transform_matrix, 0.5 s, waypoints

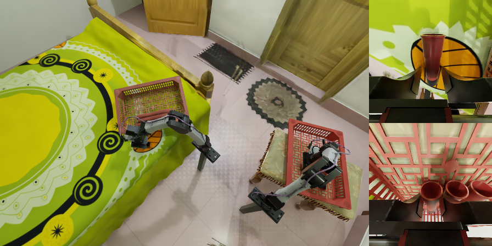R 357 -304 37, 1 1 -100, 48 -88 0, 39. L -297 581 19, -26 23 -94, 69 72 -1, 56. Camera -429 23 1220, 34 35 -87, 72 -70 0
right matrix: 0.877 0.480 0.008 0.357 0.480 -0.877 0.006 -0.304 0.010 -0.001 -1.000 0.037; gripper: 0.039
left matrix: -0.675 0.690 -0.262 -0.297 0.649 0.724 0.235 0.581 0.351 -0.012 -0.936 0.019; gripper: 0.056

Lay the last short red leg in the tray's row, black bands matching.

right matrix: 0.877 0.481 0.017 0.357 0.481 -0.877 0.009 -0.304 0.019 0.001 -1.000 0.037; gripper: 0.054
left matrix: -0.674 0.693 -0.256 -0.297 0.649 0.721 0.241 0.581 0.351 -0.004 -0.936 0.019; gripper: 0.013
